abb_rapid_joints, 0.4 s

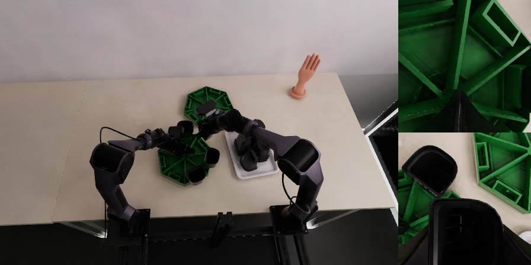R joints 42 110 -77 2 35 3, 348 7 151, 38 32 -87, 60 -80 -3, 60. L joints -25 102 -47 -45 29 31, 279 102 40, 11 -45 -89, -30 -87 40, 0. Camera -178 41 1010, 50 0 -86, -1 -100 -1
T_ROB_R: MoveAbsJ [42.2,109.9,-77.4,1.6,35.3,3.0], vmax, fine, tool0;
T_ROB_R: g_MoveTo 60.3;
T_ROB_L: MoveAbsJ [-25.4,102.2,-46.7,-44.7,29.3,30.7], vmax, fine, tool0;
T_ROB_L: g_MoveTo 0.0;

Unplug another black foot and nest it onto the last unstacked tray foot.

T_ROB_R: MoveAbsJ [37.8,108.0,-81.2,13.8,45.6,2.7], vmax, fine, tool0;
T_ROB_R: g_MoveTo 45.8;
T_ROB_L: MoveAbsJ [-24.9,91.9,-51.5,-27.0,38.6,10.1], vmax, fine, tool0;
